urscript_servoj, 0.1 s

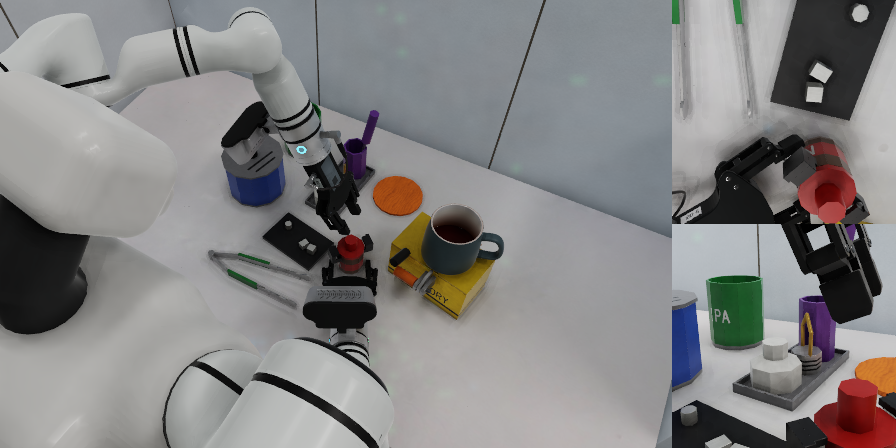R joints 2 117 -146 -56 -129 30 154, 383 -59 18, 82 45 -34, 48 -87 1, 57. L joints -72 -107 112 50 110 75 42, 400 -44 132, 5 -41 -91, 99 11 0, 38. Camera -61 -293 835, 51 30 -81, 51 -86 0
servoj([0.0426, 2.0379, -2.5411, -0.9839, -2.2548, 0.5155, 2.6948]) # right
rq_move(22) # right
servoj([-1.2511, -1.8708, 1.9563, 0.8727, 1.9192, 1.3088, 0.7379]) # left
rq_move(98) # left

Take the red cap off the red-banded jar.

servoj([0.0581, 2.0501, -2.5276, -0.9727, -2.2487, 0.5048, 2.6936]) # right
rq_move(20) # right
rq_move(100) # left
